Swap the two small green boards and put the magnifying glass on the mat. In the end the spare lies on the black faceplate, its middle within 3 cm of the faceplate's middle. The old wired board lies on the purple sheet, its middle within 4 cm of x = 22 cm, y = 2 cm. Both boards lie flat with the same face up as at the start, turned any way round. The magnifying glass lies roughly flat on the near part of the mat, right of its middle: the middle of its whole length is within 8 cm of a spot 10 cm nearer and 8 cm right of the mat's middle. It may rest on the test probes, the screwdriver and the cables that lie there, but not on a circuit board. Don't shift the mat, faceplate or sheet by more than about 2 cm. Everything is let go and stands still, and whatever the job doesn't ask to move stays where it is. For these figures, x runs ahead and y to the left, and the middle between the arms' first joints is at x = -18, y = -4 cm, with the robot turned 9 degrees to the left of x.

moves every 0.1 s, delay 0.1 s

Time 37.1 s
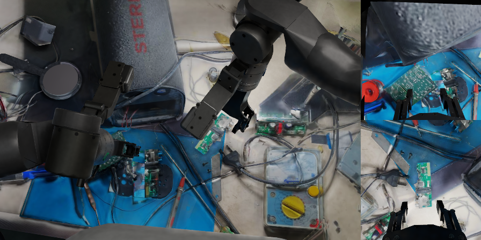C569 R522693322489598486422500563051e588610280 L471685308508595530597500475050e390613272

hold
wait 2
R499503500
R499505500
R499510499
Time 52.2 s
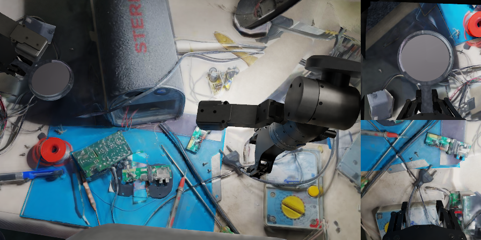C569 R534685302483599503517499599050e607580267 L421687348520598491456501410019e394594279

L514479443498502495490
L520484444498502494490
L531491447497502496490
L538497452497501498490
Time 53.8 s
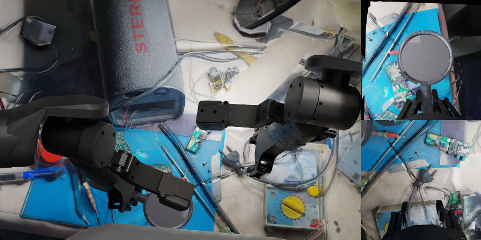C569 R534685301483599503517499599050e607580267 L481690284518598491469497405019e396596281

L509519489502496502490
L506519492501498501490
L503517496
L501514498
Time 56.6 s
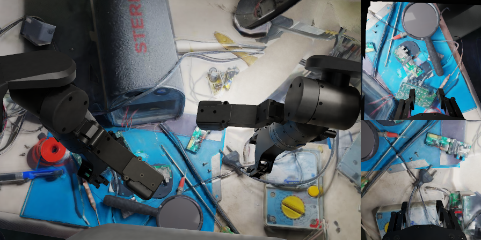C569 R534685301483599503517499599050e607580267 L471677294514598490443500418041e392581274

hold
hold
hold
hold
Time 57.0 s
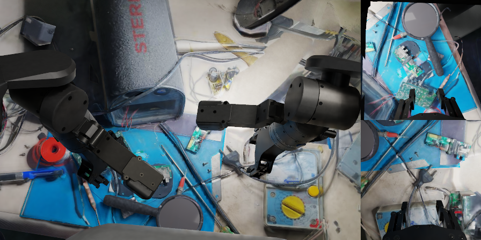C569 R534685301483599503517499599050e607580267 L471677294515598490443500417041e392581274

hold
hold
hold
hold
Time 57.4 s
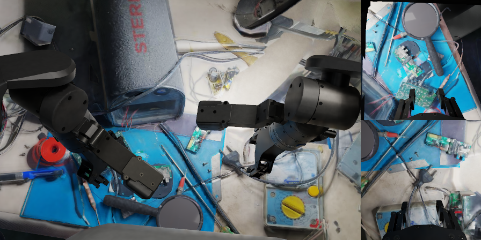C569 R534685301483599503517499599050e607580267 L471677294515598490444500417041e392581274

hold
hold
hold
hold
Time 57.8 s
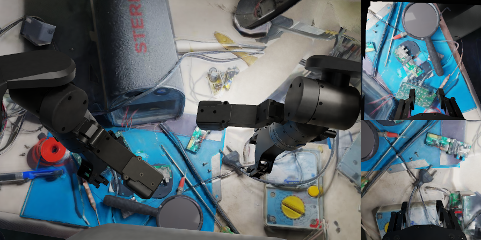C569 R534685301483599503517499599050e607580267 L471677294515598490444500417041e392581274

done
